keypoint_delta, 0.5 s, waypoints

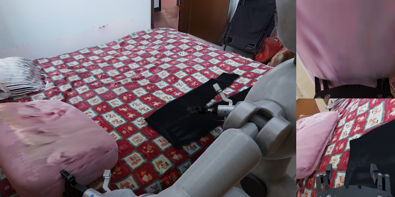R 227 744 979, -93 21 30, 36 69 63, 69. L -326 749 548, -86 8 50, -5 97 -25, 69. Camera 880, 0 56 83, 100 0 0

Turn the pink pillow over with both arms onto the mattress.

R500500500 L497499502504431517497566482
